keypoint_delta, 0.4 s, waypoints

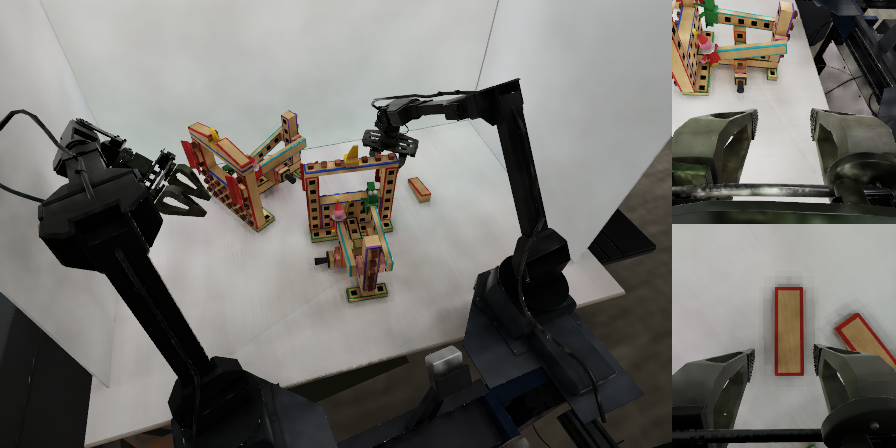R 151 758 874, 10 97 23, 93 0 -36, 50. L -249 516 489, 78 62 -9, 7 -24 -97, 44. Camera 828, -1 76 65, 100 1 0

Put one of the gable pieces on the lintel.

R505500503497499502506499499 L500500499501499498499501506
